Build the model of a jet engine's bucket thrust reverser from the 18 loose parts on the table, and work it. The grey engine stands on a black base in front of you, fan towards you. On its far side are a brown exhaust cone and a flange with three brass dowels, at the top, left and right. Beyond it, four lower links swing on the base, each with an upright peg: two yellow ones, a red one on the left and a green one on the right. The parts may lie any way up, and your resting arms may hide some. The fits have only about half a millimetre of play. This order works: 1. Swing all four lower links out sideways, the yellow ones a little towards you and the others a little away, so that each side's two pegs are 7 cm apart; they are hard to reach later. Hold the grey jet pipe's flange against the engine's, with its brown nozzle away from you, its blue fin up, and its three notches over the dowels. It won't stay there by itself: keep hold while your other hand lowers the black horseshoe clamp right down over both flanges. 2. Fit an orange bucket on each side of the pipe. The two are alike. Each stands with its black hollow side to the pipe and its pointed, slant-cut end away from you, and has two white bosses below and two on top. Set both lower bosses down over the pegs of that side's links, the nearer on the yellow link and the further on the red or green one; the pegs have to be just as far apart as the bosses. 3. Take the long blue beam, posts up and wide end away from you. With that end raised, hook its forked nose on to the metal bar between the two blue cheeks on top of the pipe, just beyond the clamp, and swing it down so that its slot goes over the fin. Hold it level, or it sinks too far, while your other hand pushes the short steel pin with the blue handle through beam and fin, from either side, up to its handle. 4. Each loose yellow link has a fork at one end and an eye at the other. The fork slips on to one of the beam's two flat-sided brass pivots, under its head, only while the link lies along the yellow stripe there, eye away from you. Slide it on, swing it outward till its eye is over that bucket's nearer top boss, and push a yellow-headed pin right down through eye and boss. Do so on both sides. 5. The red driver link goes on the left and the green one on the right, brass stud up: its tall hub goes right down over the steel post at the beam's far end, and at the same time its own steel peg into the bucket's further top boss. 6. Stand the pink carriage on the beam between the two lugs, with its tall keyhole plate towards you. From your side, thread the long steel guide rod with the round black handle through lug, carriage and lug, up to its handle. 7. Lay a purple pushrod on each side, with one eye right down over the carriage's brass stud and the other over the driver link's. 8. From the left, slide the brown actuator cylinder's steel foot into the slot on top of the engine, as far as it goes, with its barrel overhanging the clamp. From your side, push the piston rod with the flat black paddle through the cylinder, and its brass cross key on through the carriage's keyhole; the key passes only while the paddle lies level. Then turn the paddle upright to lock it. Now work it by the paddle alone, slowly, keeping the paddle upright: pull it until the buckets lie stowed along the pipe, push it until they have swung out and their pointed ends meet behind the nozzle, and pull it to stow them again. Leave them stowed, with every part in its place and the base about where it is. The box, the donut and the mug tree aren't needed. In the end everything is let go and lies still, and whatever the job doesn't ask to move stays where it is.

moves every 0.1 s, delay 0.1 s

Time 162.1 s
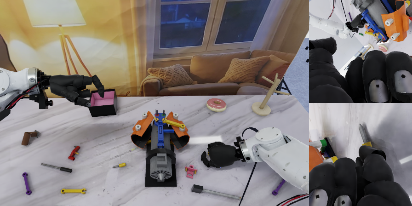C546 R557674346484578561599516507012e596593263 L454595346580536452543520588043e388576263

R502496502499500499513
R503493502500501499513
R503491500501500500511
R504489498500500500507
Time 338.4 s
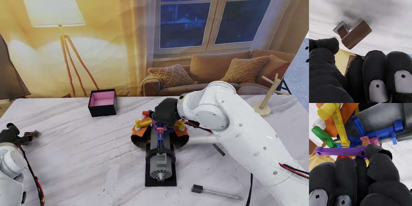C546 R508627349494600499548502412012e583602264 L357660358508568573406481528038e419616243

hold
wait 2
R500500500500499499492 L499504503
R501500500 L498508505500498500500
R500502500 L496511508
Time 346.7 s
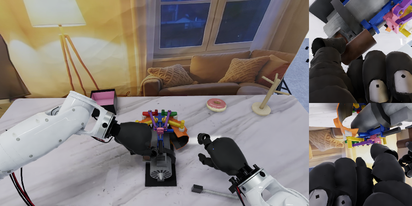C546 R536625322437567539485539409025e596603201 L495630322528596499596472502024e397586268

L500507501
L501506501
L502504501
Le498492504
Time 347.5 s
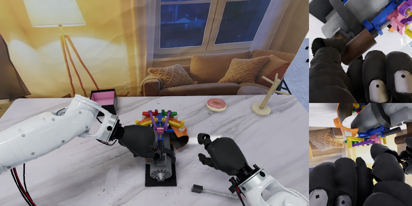C546 R536625322437567539485539409025e596603201 L496633323527596499596474502024e397581271

hold
hold
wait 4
L502501501500499501490
L505502502501498502490
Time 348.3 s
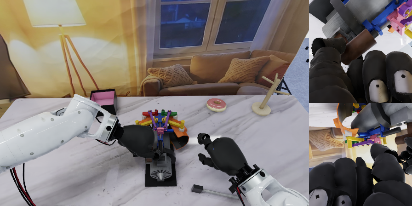C546 R536625322437567539485539409025e596603201 L496633323526597499596474503024e397581271

L507501501
L507499499e501492506
L506500499e500490507
L503501500
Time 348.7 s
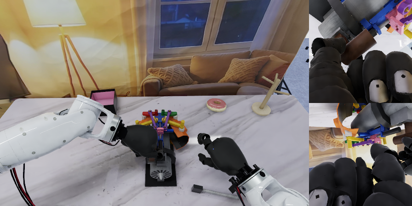C546 R536625322437567539485539409025e596603201 L498633323525597500597475504024e398580272

L504500501
L506500500
L506500500
L505500500e501492506
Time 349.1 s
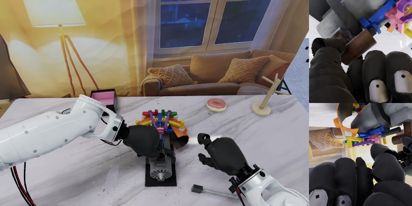C546 R536625322437567539485539409025e596603201 L499633323525597500597475504024e398579273

L505500499e501492506
hold
hold
hold
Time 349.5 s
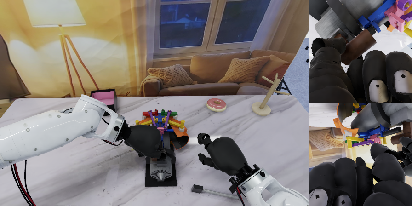C546 R536625322437567539485539409025e597602200 L500633323525597500597475504024e398577274

hold
R508505493496501497500
R516510486492501495500 L501500500500499500490
R520518482490502493500 L502500500
R522523481489502491500 L503500500
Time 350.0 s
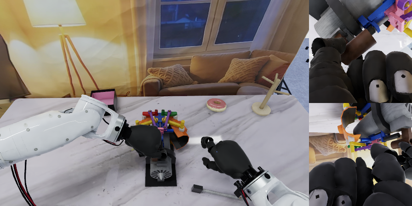C546 R541629318442574535485532406025e599599198 L501633323525597501597475505024e398577275

R517520484491501493500 L502500500
R515522486491502493500 L503500500e500493504
R516527486489502492500 L503500500e501492505
R514525487490501493500 L502500500
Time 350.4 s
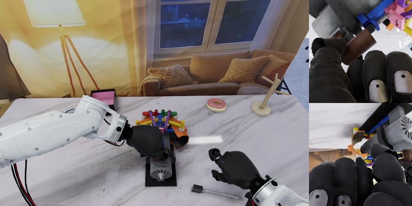C546 R547637312450583526486522403025e602594195 L502633323525597501597475505024e399576275

R513526489491502493500 L503500500
R513532488489502492500 L504500500
R510530489490502493500 L504500500
R508528492491501494500 L504500500
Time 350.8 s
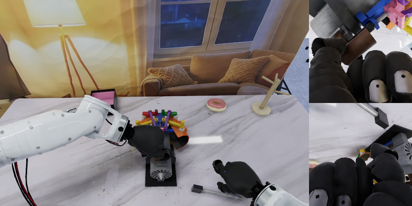C546 R552648308460590515485510402025e603592195 L503633323525597501597475505024e399575276

R506526494492501495500 L503500500
R505523496494501495500 L503500500e501494504
R503518497495501496500 L503500500e501493504
R502515498497501498500 L502500500
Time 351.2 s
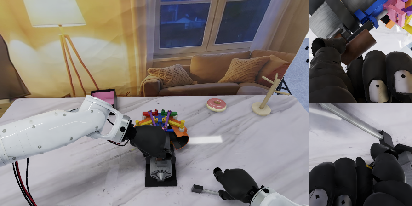C546 R554658305467594506483500401025e603594197 L504633323525597501597475505024e400575277

R501512499
R501511499 L502500500
R501510499 L503500500
R501509499 L503500500
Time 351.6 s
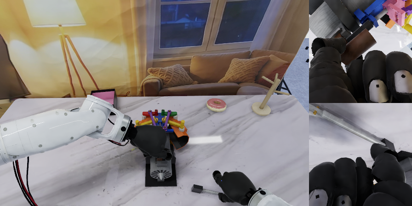C546 R555661305468594506483500402025e603595197 L504633323525597501597475505024e400574278

R501509499 L502500500
R501507499 L502500500
R500504500 L503500500
L505500499
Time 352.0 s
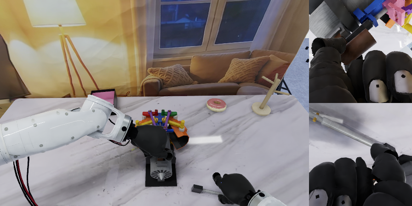C546 R555664305468594506483500402025e602596197 L505633323525597501597475505024e401574278

L503500499
Le500495502
Le500495502
hold
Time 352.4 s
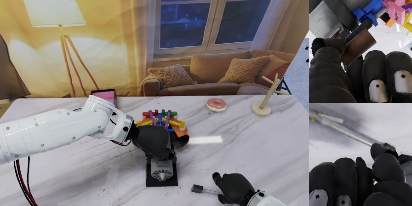C546 R555664305468594506483500402025e602596198 L506633323525597501597475505024e401573279

hold
hold
R500506500 L500500500500499500490
R500512500499500499500 L499500500501498501490
R501515500 L499500500
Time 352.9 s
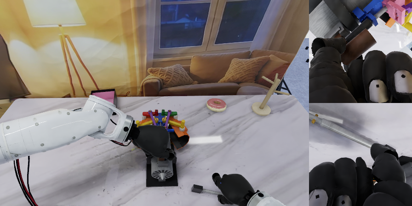C546 R555666305468595505483499401025e602596198 L506633323525597501597475505024e401573279

R501514501 L500501500
R501512500
R501510500
R501508500
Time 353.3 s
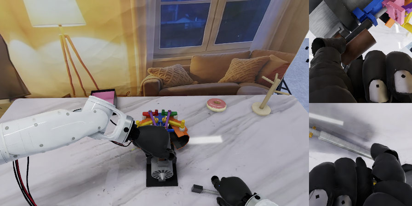C546 R556672305469595504483499402025e600598199 L506633323524597502597476506024e401573279

R501507500 L500500501
R500504501 L500500501
R497502501500500500489 L501500500
R494500502500500500489
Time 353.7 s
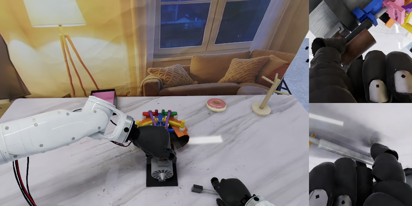C546 R555674305469595504483499401022e599599199 L506633323524597502597476506024e401573279

R495500501500501500480
R497499502500500500485 L502500500
hold
hold
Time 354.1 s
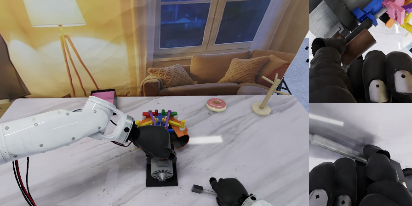C546 R554674305469595504482498402008e599600200 L506633323524597502597476506024e401573279

hold
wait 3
R500485500
R500471500 L502500500
R498467500506494502496 L502500500
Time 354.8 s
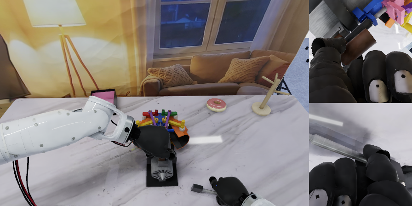C546 R554670305468595503483498402008e600599200 L506633323524597502597476506024e401573279

R496472499510488505496
R496476496510486506496 L500500500500500500518
R496476497510486505496 L499500500499500500518
R494477497510486505496 L499500501499500500515
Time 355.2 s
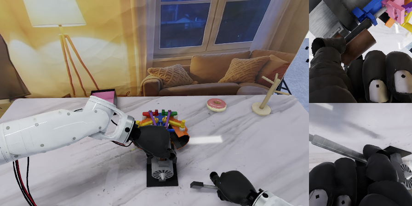C546 R550657305459591511502513401008e606592199 L507633323524597502597476506033e401573279

R493477497511486505496 L499500502
R492478496511486506496 L499500504
R491479496510486506496 L498499505
R489479497510486505496 L497496504
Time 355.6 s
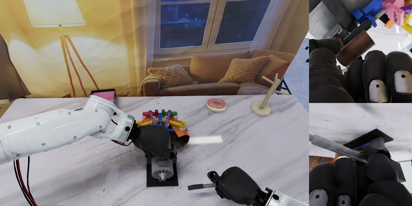C546 R546647303448584515521529406008e609589201 L506633324524597501597476507035e402573279

R487478498511486505496 L498493502
R485480497511486506496 L497490501
R484481498511486506496 L496487502
R483482498511486506496 L494484502
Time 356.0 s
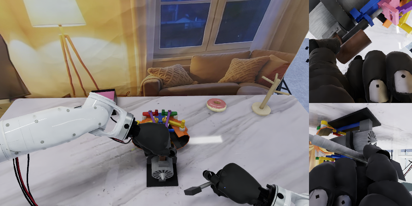C546 R540639302439578516534544417008e610589205 L506631324524597501597476506035e401572279

R482482498511485506496 L494481502
R480483497511485507496 L495479494501503496515
R479483498511486507496 L496478487501506493515
R480486498510487506496 L494479479501508491508
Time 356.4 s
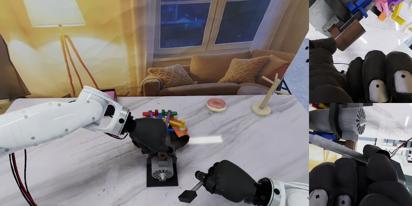C546 R531631299428569513547561436008e609593213 L505623321529596500596471502048e398569277

R481487498509488506496e499506523 L493478474501510490500
R485491499507491504496e501502520 L494483477500508492500e488492491
R486494498507491503496 L494486476500508492500
R484493497508490504496 L493486471500509491500
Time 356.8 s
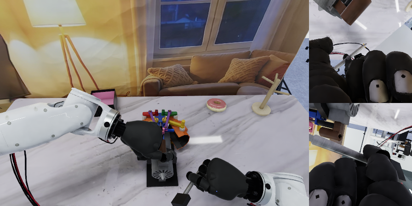C546 R525627298423563509552571452008e608596220 L503615311541591496590458489049e393568273

R485493498506492504496 L494488474500508492500
R484494499504495503496 L495491472500509492500
R482495497502497502496e499501509 L495491468500510491500
R484495496e501499507 L495493471499508492500
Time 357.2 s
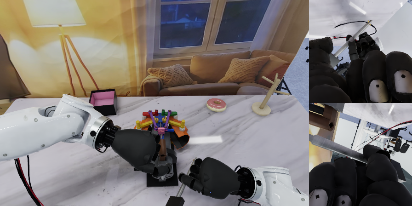C546 R519625297420559507552575460008e606599224 L502611301551586491583448479049e390567270

R491498497 L498498474499506494500
R497499499 L500502476499505495500
L501503477499504496500e497509492
L500503482500503497500e497508492
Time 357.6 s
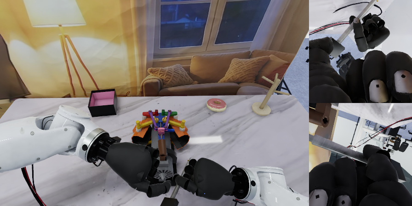C546 R516624296419559506553576461008e606598226 L502610290557581486576441472049e388568267

L500501489
L502504496
Re504496505 L503506499
Re504495505 L504507498
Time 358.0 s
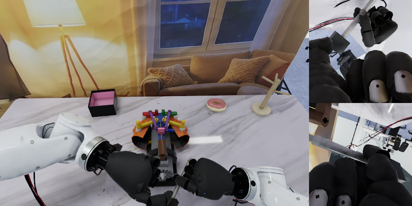C546 R516624296419559506552576461008e607598226 L502611287559579484574439470049e387571266

L504507498
L504506499
L504506499
L503506499
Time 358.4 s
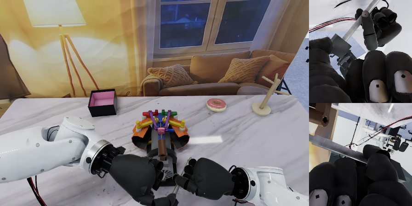C546 R516624296419559506552576461008e607597227 L504614286559579484574439470049e388572266

L501504499
hold
hold
hold
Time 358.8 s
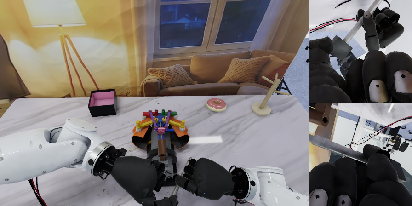C546 R516624296419559506552576461008e608597227 L505615286559579484574439470049e389573267

L502504498499500501500
L505508496
L507510495
L507510496
L506509497
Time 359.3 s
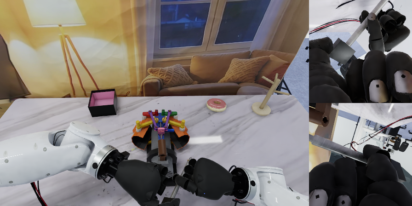C546 R516624296419559506552576461008e608597227 L507618284558580484574440471049e390574268

L503505498
L502504499
L503504499
L504505499
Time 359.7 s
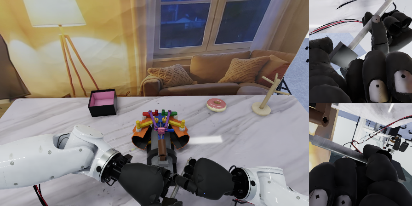C546 R516624296419559506552576461008e608597227 L508621284558580484574440471049e391576268

L502503496499500500491
L500502494499500500491
L499500496500500500460
L499500499500500500460
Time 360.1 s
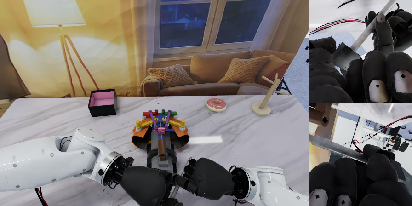C546 R516624296419559506552576461008e608597227 L509622282558580483574440471039e392576268

L499500500500500500468
L499500500500500500468
L499500500500500500468
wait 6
R500500500501500500519
R500500500501500500519
R500500500500500500512
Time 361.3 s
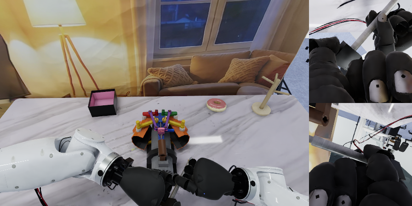C546 R516624296419559506552576462014e608597227 L509622282558580483574440471035e392576268

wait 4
R501500501
R502500502
R503500503
R503500504
